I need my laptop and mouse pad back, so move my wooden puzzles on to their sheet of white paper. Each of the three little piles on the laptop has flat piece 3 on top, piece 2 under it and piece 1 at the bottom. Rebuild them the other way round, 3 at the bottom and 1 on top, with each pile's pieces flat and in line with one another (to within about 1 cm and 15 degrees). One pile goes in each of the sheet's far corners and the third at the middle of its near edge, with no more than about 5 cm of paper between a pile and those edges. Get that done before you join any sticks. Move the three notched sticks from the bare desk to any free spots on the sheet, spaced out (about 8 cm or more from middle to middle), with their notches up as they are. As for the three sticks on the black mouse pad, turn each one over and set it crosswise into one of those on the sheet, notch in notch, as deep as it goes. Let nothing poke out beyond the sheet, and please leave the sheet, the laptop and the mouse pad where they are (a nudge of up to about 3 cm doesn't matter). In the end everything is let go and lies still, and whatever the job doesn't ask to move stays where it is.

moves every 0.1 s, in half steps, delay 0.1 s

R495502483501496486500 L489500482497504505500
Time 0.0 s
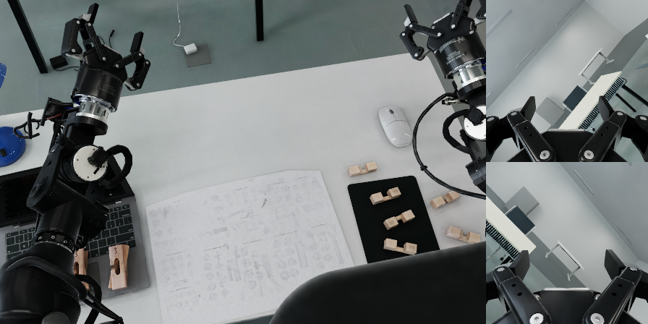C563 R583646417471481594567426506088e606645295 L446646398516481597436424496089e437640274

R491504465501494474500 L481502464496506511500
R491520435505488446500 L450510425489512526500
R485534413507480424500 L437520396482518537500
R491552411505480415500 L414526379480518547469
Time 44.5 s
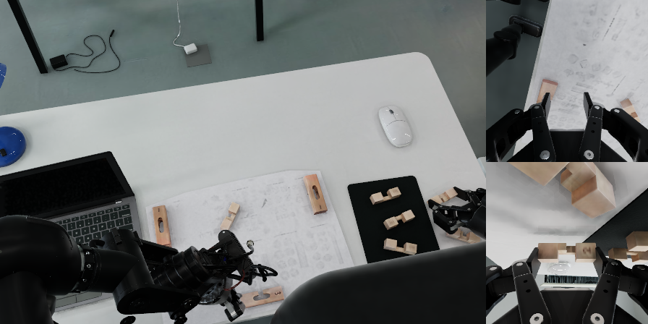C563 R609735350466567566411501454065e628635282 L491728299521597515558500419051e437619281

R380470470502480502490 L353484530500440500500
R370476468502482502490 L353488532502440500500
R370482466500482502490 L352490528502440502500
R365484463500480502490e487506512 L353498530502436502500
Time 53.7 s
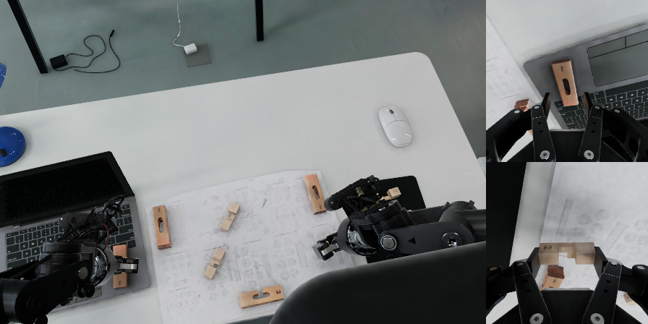C563 R545732324483595526416500446065e605634300 L435730309501597526600500495051e411622255

R361506491502454500490e383500534
R363510491502452502490e379496525
R396508498502460500490
R429508498502470500490
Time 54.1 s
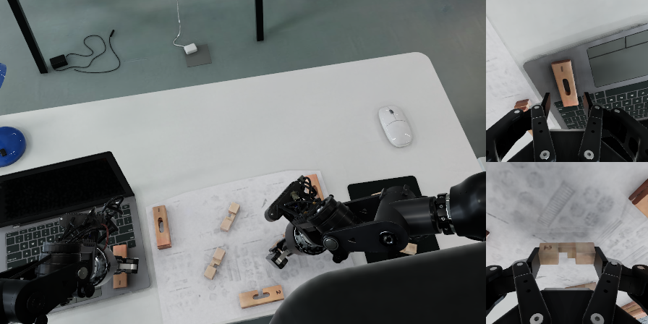C563 R519734322475595519437499422065e586636306 L435730309501597526600500495051e411622255

R467506500502484498490
R489500502
R500500502
hold
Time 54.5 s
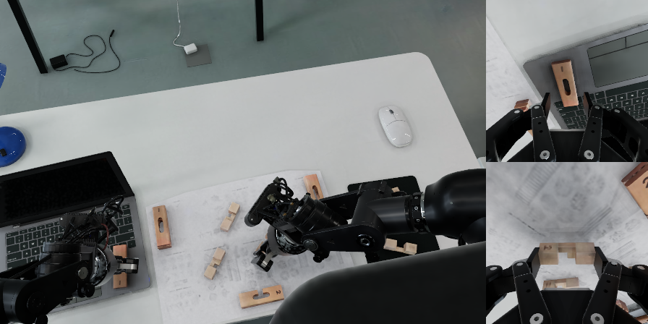C563 R512735322474595517445500417065e578636306 L435730309501597525600500495051e411623255

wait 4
R502510502 L499516504500484500500
R502524502 L499534506500468500500
R501526496 L504538501500478500500
R499522494 L507534497500492500500
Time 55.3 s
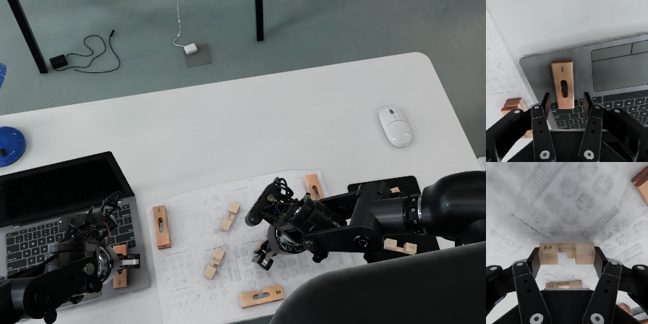C563 R513738323474595518445501417065e578637306 L434734310497597526600500509051e413626256

R499512496498502502517 L504518499500498500464
R501506496498502502517 L502506498500500500464
R501502496498500500513 L500500500500500500475
L500500500500500500488e502492509
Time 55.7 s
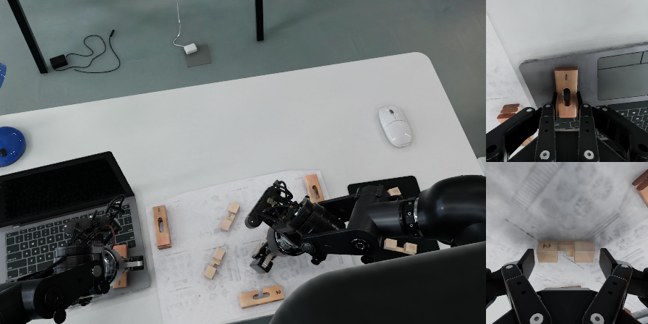C563 R512740323474595518445500417079e577638305 L435737310497597526599500511028e414629257

R504482499 L500500502500500500488e502492511
R507462497 L500500502500500500488
R553456502497490493460 L502482500500504500490
R599460503495482487460 L504464499500506500490
